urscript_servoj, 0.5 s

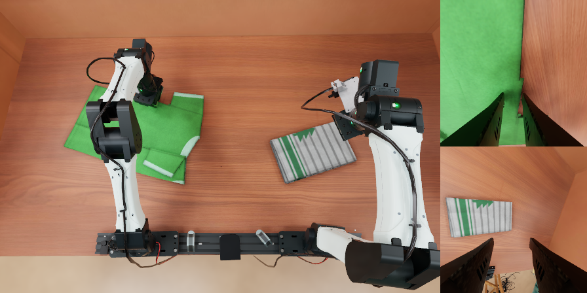R joints -6 80 81 -69 14 -30, 299 -322 240, 34 -28 -90, 29 -88 38, 58. L joints 0 143 119 -68 0 -71, 475 256 17, -1 -1 -100, 95 -30 -1, 24. Camera 12 12 890, 32 1 -95, 0 -100 -1
servoj([-0.1045, 1.3932, 1.4067, -1.2022, 0.2367, -0.5249]) # right
rq_move(93) # right
servoj([-0.0029, 2.4902, 2.0820, -1.1814, 0.0073, -1.2475]) # left
rq_move(187) # left

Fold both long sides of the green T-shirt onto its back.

rq_move(91) # right
servoj([-0.0033, 2.4688, 2.0800, -1.1903, 0.0084, -1.2445]) # left
rq_move(254) # left
